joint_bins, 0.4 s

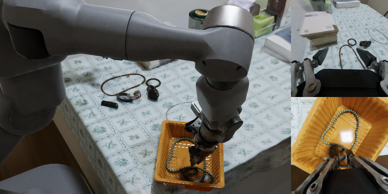R joints 31 44 -118 88 46 -7 -24, 401 -253 39, 1 25 -97, 100 0 1, 20. L joints 90 -64 -43 -106 -16 21 22, 422 335 123, 79 -21 -57, -26 -97 0, 88. Camera -126 -854 957, 38 67 -63, 87 -49 0

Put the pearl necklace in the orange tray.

129 127 131 130 131 123 128 75 128 128 128 128 128 128 128 255
